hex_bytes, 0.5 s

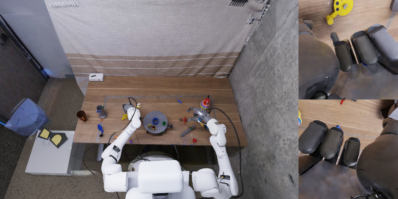R 289 1193 602, -45 89 8, -27 -6 -96, 61, tips -57 -129 234, -57 -202 235, -22 -142 136, 2 -144 130, 17 -149 127. L -178 1344 720, -10 98 -17, -67 6 74, 39, tips -75 146 215, -74 194 217, -40 150 120, -16 154 117, 1 158 112. Camera 1402, -1 84 54, 100 2 0

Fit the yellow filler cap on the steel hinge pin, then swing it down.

8008008008008008006038008008008008008008008008008008008008008008007B78988237DC9AB73599C800800800800800800800800800800800800800800800
